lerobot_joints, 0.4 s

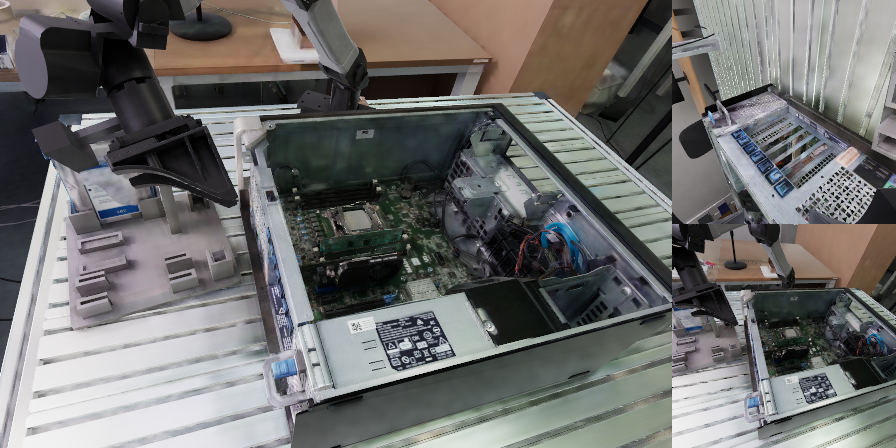R joints -19 132 120 -59 -51 39, 492 -15 182, 46 67 -59, -53 -32 -78, 56. Camera 799 167 512, -68 -12 -72, -29 95 12
{"j1.pos": -19.4, "j2.pos": 131.8, "j3.pos": 120.1, "j4.pos": -58.6, "j5.pos": -51.3, "j6.pos": 39.4, "grip.pos": 75}

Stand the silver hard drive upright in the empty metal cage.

{"j1.pos": -21.4, "j2.pos": 133.2, "j3.pos": 120.9, "j4.pos": -58.4, "j5.pos": -49.3, "j6.pos": 38.0, "grip.pos": 75}
